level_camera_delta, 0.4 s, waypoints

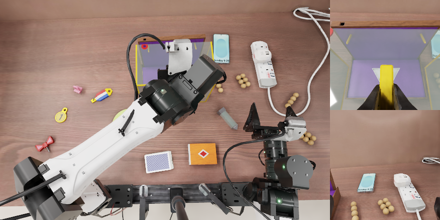R 303 575 185, 7 2 100, 100 5 -7, 96. L 27 518 288, -5 62 78, 100 1 5, 12. Camera 785, -1 95 30, 100 1 0

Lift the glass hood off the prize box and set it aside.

R500500500 L441501455497495500488
